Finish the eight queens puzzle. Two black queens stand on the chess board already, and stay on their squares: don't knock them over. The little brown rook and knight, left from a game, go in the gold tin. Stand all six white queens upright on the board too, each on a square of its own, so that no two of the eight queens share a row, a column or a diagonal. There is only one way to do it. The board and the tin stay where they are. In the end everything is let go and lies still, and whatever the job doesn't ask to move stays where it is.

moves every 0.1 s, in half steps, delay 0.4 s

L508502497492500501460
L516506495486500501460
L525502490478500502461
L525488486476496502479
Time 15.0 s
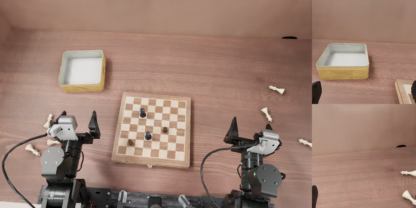C565 R572659304518504598598505481096 L436662316501510599600496500097

L530486481468492501490
L532490481460488501500
L532490481456484500500
L531488485458480500500
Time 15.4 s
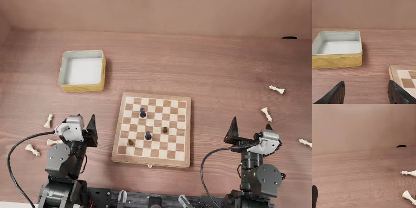C565 R572659304518504598598505481096 L443668314507526596600498493038

L541488484455480496500
L555492485449482494500
L565494484447484493500
L573498484447486491500
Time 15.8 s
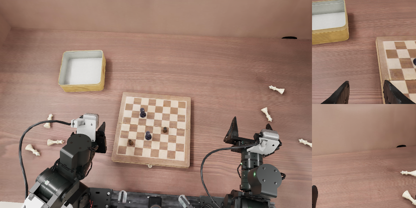C565 R572659304518504598598505481096 L452673309506557582599503490037

L575500483453488486500
L573500484457490486500
L563502482463494487500
L557496487469496487500
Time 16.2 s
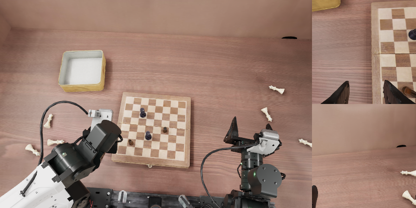C565 R572659304518504598598505481096 L460676304497582557599508493037

L547496488475496488500
L541496490479498490500
L536494493485498491500
L530492495487498493500
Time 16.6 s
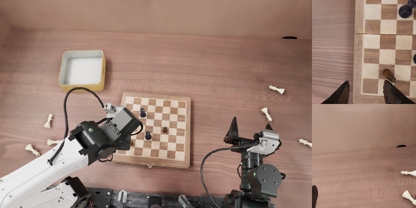C565 R572659304518504598598505481096 L468679301496593535600506495037

L524490500494498495500
L518490502
L514490503
L512490505
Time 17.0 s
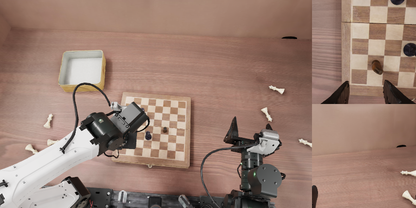C565 R572659304518504598598505481096 L472680299498597525600504495037

L512490505
L510490505
L508492503
L504494502
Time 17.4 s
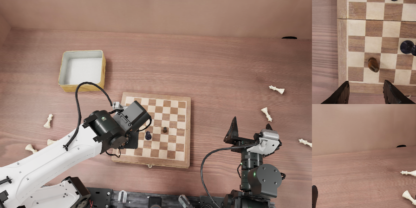C565 R572659304518504598598505481096 L473680299498597523600503496037

L502498502
hold
hold
hold
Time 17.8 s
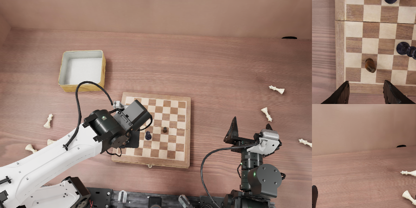C565 R572659304518504598598505481096 L474679299499597524600502496037

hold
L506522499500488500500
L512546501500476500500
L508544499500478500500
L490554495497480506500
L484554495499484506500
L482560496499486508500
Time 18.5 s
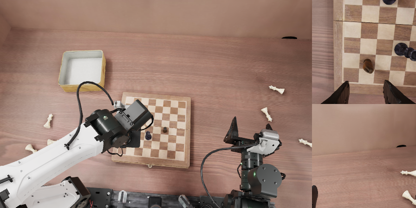C565 R572659304518504598598505481096 L477680300501597525600499500037

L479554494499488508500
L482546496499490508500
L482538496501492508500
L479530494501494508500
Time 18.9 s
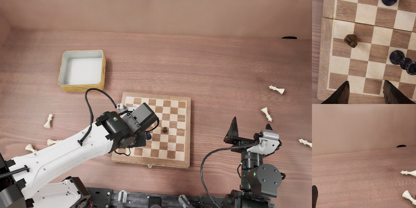C565 R572659304518504598598505481096 L478687301499597524600498508037

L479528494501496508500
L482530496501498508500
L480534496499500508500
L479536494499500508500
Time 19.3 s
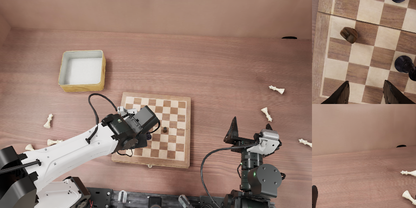C565 R572659304518504598598505481096 L478691301498597524599499512037

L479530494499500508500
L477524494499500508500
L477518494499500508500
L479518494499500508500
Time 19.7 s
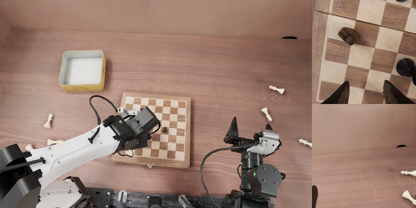C565 R572659304518504598598505481096 L478694301498597524599498513037

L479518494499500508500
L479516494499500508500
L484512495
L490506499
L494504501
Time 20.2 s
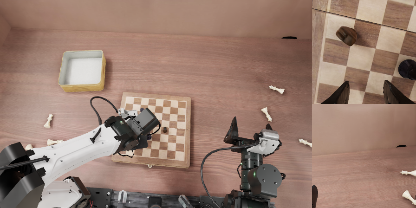C565 R572659304518504598598505481096 L478695301498597523599499513037

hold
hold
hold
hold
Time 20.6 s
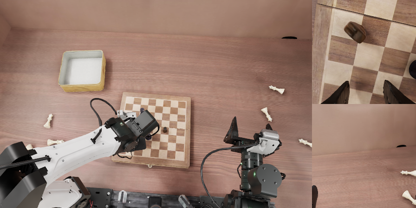C565 R572659304518504598598505481096 L476696300495597523599502513037

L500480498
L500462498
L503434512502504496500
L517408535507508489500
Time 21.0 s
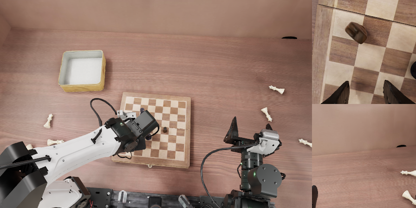C565 R572659304518504598598505481096 L476696300495597523599502513037

L517402557509516487500
L512410563507520489500
L503430558503524492500
L501446554503526492500
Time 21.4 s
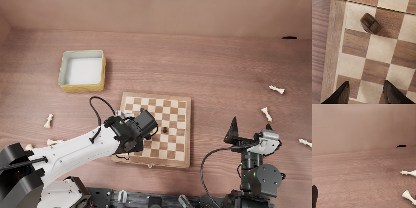C565 R572659304518504598598505481096 L474691300491597521599506511037

L501476538501524492500
L504496526499520494500
L511506515499514494500
L508512505498508496500
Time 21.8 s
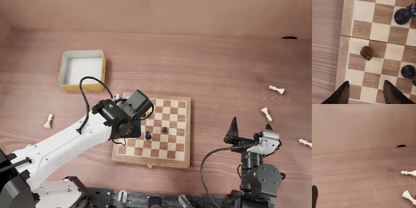C565 R572659304518504598598505481096 L472681309495597524600504504037

L506510499498504496500
L504506496496502496500
L504502498
L504500498
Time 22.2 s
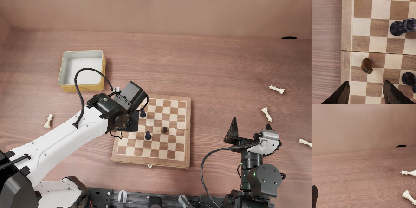C565 R572659304518504598598505481096 L473681313498597525600503496037

L504500498
L506500497
L504500498
hold
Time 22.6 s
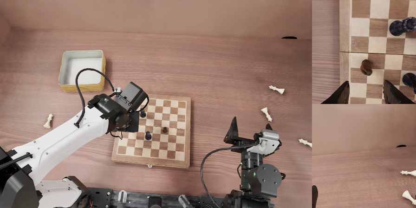C565 R572659304518504598598505481096 L472682313498597525600503495037

hold
hold
hold
hold
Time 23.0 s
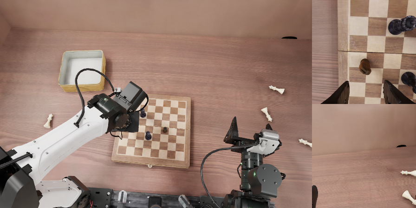C565 R572659304518504598598505481096 L473682313499597524600502495037

L500522504
L499542508
L494556503
L492552499
L494540499
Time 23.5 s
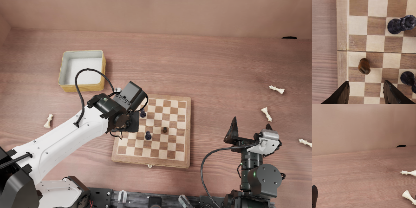C565 R572659304518504598598505481096 L473683313501597524600500495037

L496532498
L496520496
L498518498
L498518500
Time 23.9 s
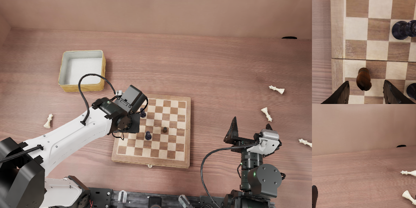C565 R572659304518504598598505481096 L473691314500597524600501496037

L498522498
L496522496
L498522498
L496518498
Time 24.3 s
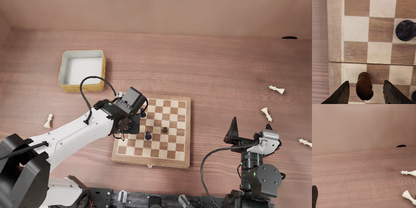C565 R572659304518504598598505481096 L473694315500597524600501496037

L496512496
L498506496
L500504498
L498504498
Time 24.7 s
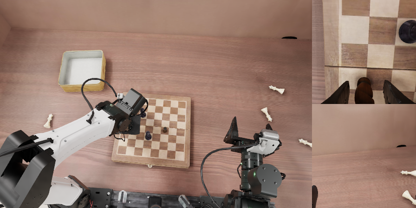C565 R572659304518504598598505481096 L473697315500597524600501496037

L500504498
L500504498
hold
L500500498500500500472
L500498498500500500472
L500498500500500500488
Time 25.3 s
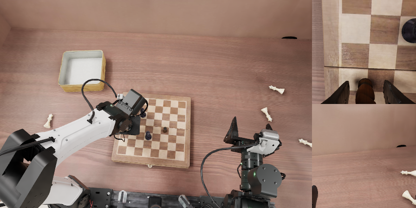C565 R572659304518504598598505481096 L473697315500597524600501495037

L500498500500500500492
L500498500500500500492
L500498500500500500492
L503474506504500498490
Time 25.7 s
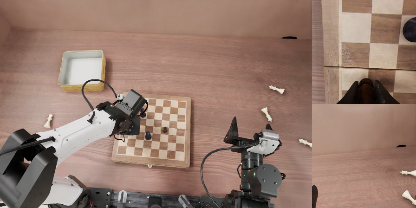C565 R572659304518504598598505481096 L472697315500597523600501495018

L507448509506500495490
L504418518508500495490
L507390534511500493490
L493384561513500491490
L475390578511500493490
L454406598510502495490
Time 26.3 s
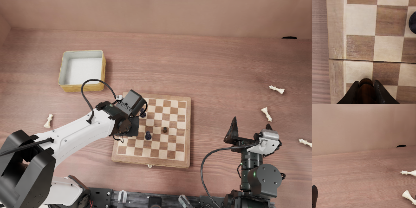C565 R572659304518504598598505481096 L471694312497598520600504495018

L445420611506506497490
L438442616502508498490
L436454618502510500490
L434468620504512498490
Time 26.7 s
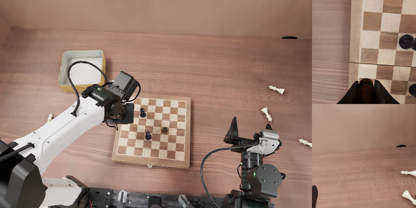C565 R572659304518504598598505481096 L466678323499597524600501499017

L434480622504512498490
L432498618504512500490
L434508618504512500490
L437518610504510500490
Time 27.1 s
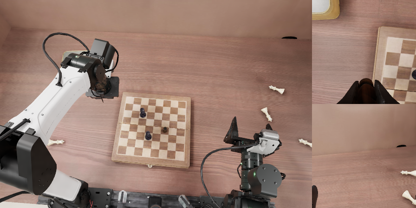C565 R572659304518504598598505481096 L453671343498597523600501501017

L441524604504508498490
L446532595504508498490
L448536593504508498490
L457542580504506500490
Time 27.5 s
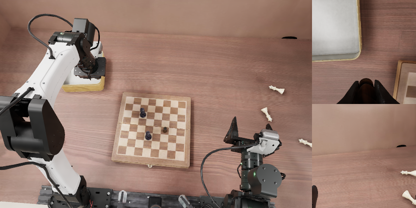C565 R572659304518504598598505481096 L441674362499597523600502499017

L462548572506506499490
L473546557506504499490
L480542548506504497490
L487536535506504497490
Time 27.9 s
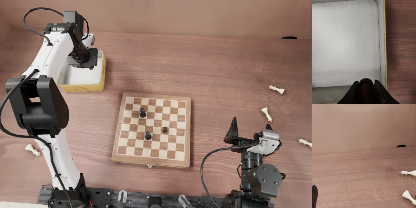C565 R572659304518504598598505481096 L431683376499597523600501498017

L492530529506502497490
L496528518
L499534508
L500540500496502498490
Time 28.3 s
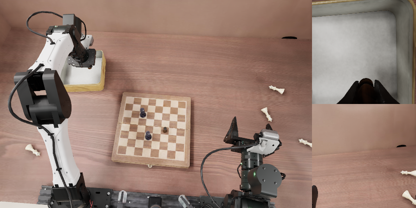C565 R572659304518504598598505481096 L427692382500597523600501496017

L499544492492500497490
L499540494494500499490
L499536494
L499528494
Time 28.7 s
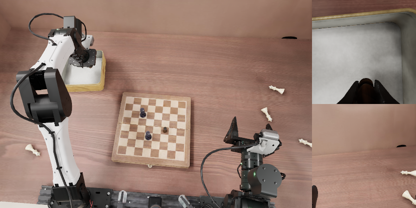C565 R572659304518504598598505481096 L427696385500597526600502496017

L499520494
L500514498
L500510500
L498510500
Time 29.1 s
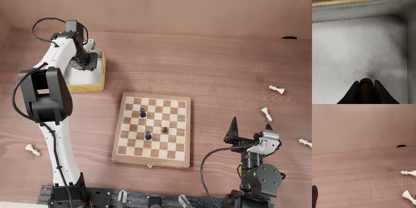C565 R572659304518504598598505481096 L427700384500597524600501495017

L498510500
L500510500
L500510498
L500506500
hold
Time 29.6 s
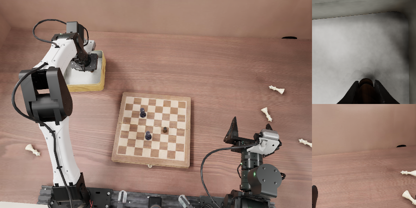C565 R572659304518504598598505481096 L427701384500597524600501495017

hold
hold
hold
L500500500498500498520
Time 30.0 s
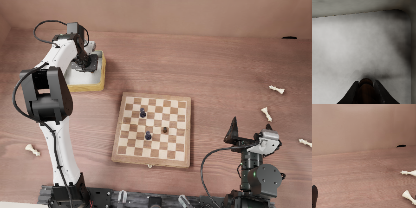C565 R572659304518504598598505481096 L427702383500597523600501496017

L500500500498500498520
L500496502500500500514
L499490506
L499468506
L499450506
L499426508
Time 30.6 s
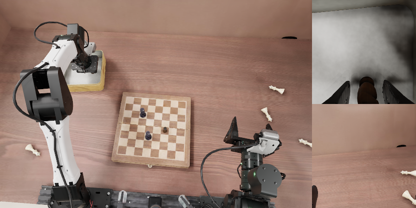C565 R572659304518504598598505481096 L427703383501598522600500496036

L499408510506500501500
L505396508508500501500
L508390505510500501500
L523392490510500501500
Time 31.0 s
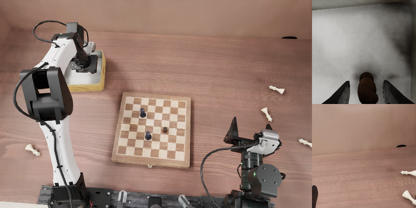C565 R572659304518504598598505481096 L427700382501598519600500496036

L538384481510498501500
L559382461510496501500
L582380451512494501500
L600394427510492501500
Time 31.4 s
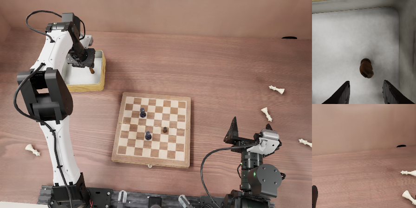C565 R572659304518504598598505481096 L427690380501599517600499496036

L606416408504490502500
L608442400500488502500
L606458398500486504500
L603476395500484504500
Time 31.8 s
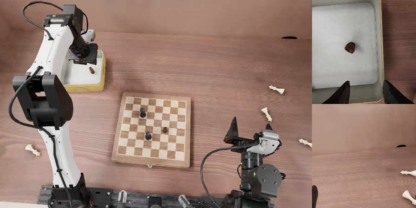C565 R572659304518504598598505481096 L438675373503598519600498496036

L601484397502482504500
L600490401504480504500
L596494403506480505500
L585496412508480505500
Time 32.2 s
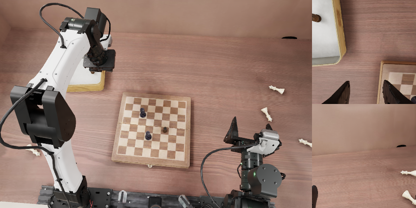C565 R572659304518504598598505481096 L457670357502599516600499497036

L575496421510480503500
L562494432510482503500
L555494437510482503500
L553494441510484503500
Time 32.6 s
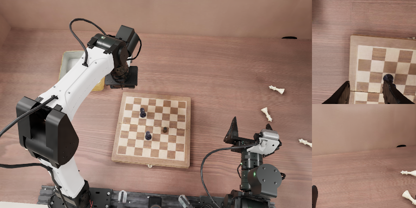C565 R572659304518504598598505481096 L476671340499599515600501500036

L551494443512484501500
L555494441512486501500
L557494437512486501500
L559498437512486501500
